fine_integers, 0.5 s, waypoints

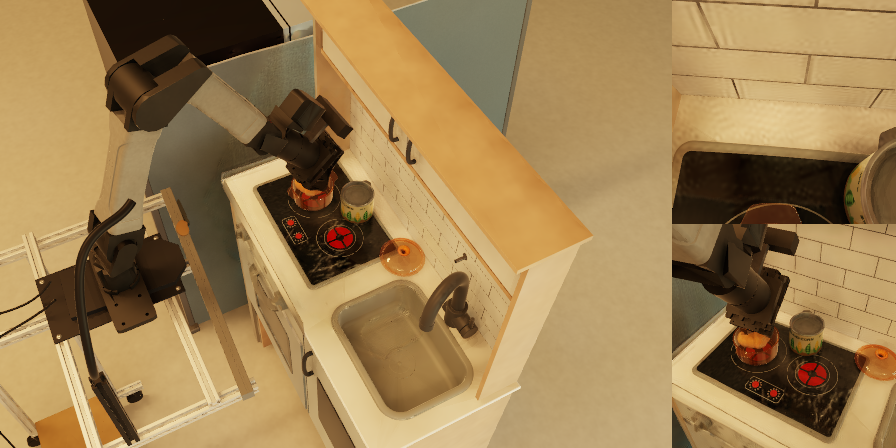R 414 76 48, 63 6 -77, 9 -100 0, 21. Camera 24 -766 1139, 27 54 -80, 89 -45 0
41375,7611,4839,-29245,-1337,-10411,2057

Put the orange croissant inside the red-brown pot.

41424,7626,3270,-29463,-1384,-9985,380
